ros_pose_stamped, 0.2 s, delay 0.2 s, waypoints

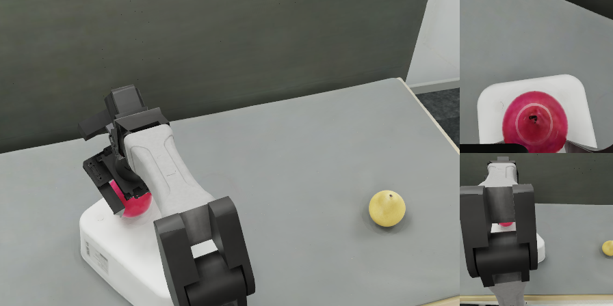R 381 -72 143, 47 3 -88, 7 -100 1, 74. Camera -241 175 961, 56 -40 -73, -59 -81 0
pose: {position: {x: 0.3811, y: -0.0725, z: 0.1435}, orientation: {x: -0.969, y: -0.035, z: -0.243, w: 0.006}}
gripper: {position: 0.0740}

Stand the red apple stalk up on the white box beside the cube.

pose: {position: {x: 0.3799, y: -0.0723, z: 0.1371}, orientation: {x: -0.971, y: -0.033, z: -0.237, w: 0.010}}
